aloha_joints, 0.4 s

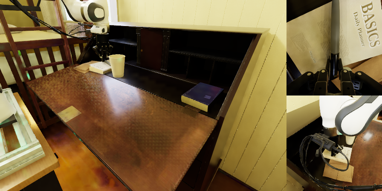R joints 0 25 15 -115 -6 140 120, 582 166 49, -1 6 -100, -98 18 3, 19. Camera 60 -676 292, 65 60 -47, 69 -73 1
[0.005, 0.444, 0.262, -2.006, -0.106, 2.435, 2.088, 0.21]

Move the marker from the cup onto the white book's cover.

[0.018, 0.450, 0.254, -2.003, -0.120, 2.442, 2.098, 0.00]
